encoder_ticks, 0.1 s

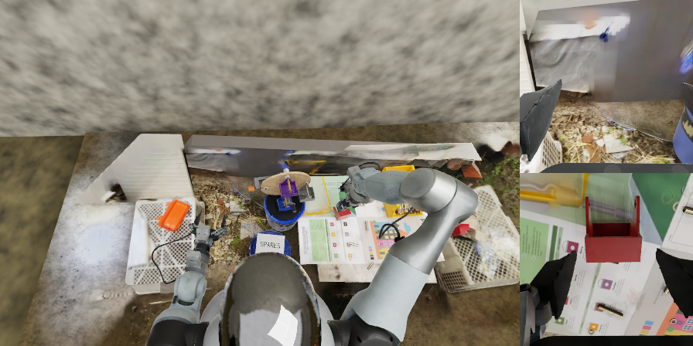R joints -121 -61 35 89 135 -30 -4, 455 -356 93, 1 0 -100, 26 -97 0, 64. L joints 98 -74 -31 -128 -13 12 -1, 412 207 200, 95 -14 -29, -15 -99 0, 92. Camera 59 8 1267, 44 1 -90, -1 -100 -2
668,1358,2450,3064,3585,1711,2002,64,3167,1204,1696,594,1898,2185,2041,92

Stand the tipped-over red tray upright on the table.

642,1339,2441,3050,3599,1733,1993,63,3167,1204,1696,594,1898,2185,2041,92
